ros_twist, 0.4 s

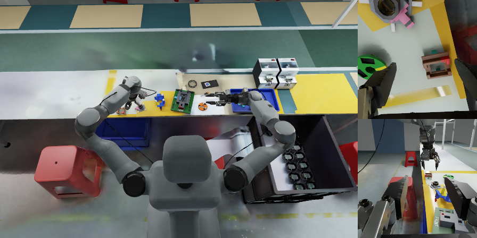R 523 -163 243, 1 100 -1, 100 -1 0, 48. L 589 365 89, 15 33 -93, -95 31 -4, 70. Camera -160 26 1257, 47 -1 -88, -2 -100 0

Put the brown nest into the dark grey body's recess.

right_twist: {linear: {x: 0.000, y: 0.000, z: 0.000}, angular: {x: 0.00, y: 0.00, z: 0.00}}
right_gripper: {position: 0.047}
left_twist: {linear: {x: -0.011, y: 0.037, z: -0.022}, angular: {x: 0.01, y: 0.06, z: 0.24}}
left_gripper: {position: 0.070}
